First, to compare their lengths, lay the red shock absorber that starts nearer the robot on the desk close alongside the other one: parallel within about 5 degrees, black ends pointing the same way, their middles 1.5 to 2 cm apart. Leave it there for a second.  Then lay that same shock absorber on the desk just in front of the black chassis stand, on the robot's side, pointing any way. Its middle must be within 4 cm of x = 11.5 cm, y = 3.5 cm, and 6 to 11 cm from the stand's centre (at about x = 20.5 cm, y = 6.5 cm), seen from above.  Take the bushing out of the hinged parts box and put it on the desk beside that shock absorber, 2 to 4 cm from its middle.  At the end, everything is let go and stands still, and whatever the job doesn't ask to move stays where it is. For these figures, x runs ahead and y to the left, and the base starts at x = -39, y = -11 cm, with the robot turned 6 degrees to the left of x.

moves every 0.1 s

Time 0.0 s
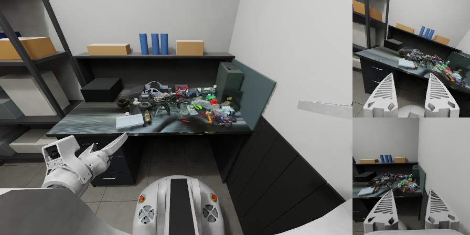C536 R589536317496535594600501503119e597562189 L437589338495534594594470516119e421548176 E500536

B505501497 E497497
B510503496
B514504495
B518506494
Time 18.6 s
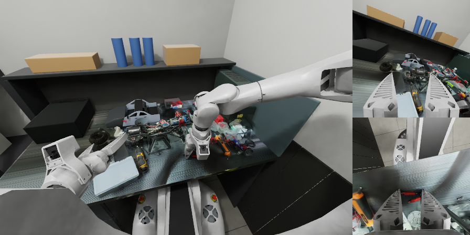C536 R527639353500598517400501496069e604530313 L440590337495534594594470516119e423549174 E500536

hold
R500496500
R500492499
R499493498499493500500
R498496498499487500500e498484504
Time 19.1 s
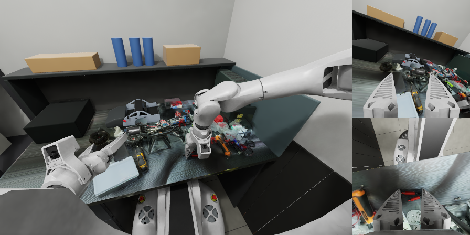C536 R527637353500599517400501492069e605529313 L440590337495534594594470516119e423549174 E500536

R497498501500480500500e497483505
R495495504501475500500
R497498501500477499500
R499500500500480499500
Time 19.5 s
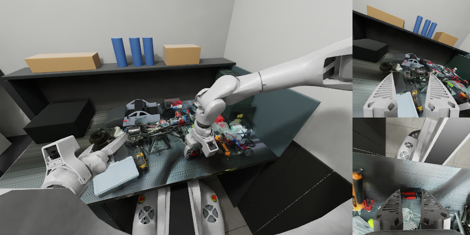C536 R525636354494598517409501459069e604523315 L440590337495534594594470516119e423549174 E500536

R499501501500488500500
R500501500499496500500
hold
hold
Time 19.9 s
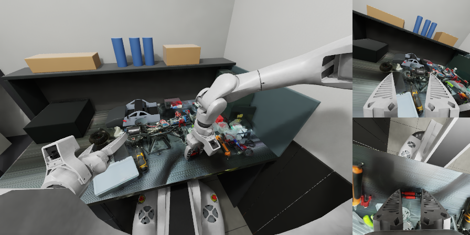C536 R525637354492598516412501453069e603523315 L440590337495534594594470516119e423549174 E500536

hold
hold
R497502501500499500500
R495503503500498500500
R496504503
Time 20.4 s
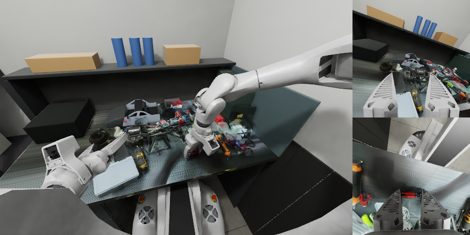C536 R524637355492598516413501451069e602523316 L440590337495534594594470516119e423549174 E500536

R498504501
R499504500
R499504499
R499503499
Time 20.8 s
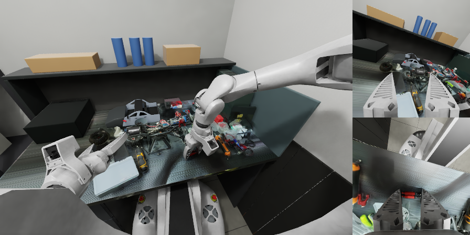C536 R524638355492598516413501451069e601523316 L440590337495534594594470516119e423549174 E500536

R499502499
hold
hold
hold
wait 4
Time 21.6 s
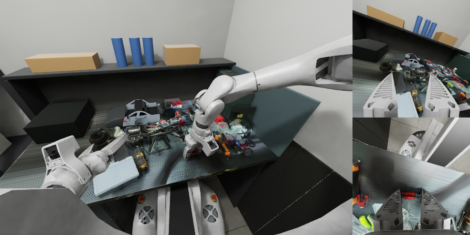C536 R524639355492599515413501451069e601524316 L440590337495534594594470516119e423549174 E500536

R500500501500500500516
R500500501500500500516
R500500501500500500510
hold
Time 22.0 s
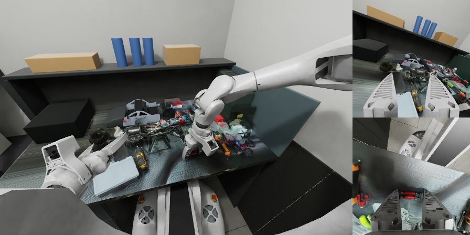C536 R524639355492598515413501451083e601523316 L440590337495534594594470516119e423549174 E500536

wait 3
R501496499
R501491498
R501487498
R502486498
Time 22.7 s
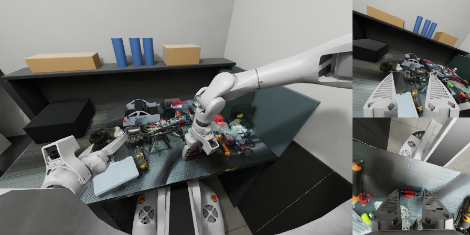C536 R524636355492598516413501451083e602522316 L440590337495534594594470516119e423549174 E500536

R502491498
R502496499
R501498499
R501499499
R501499499
R501499499
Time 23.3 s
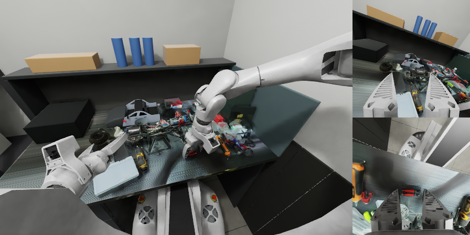C536 R524634354492598516413501451083e602521316 L440590337495534594594470516119e423549174 E500536

hold
hold
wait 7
R499505502500502500500
R497510504500504500500
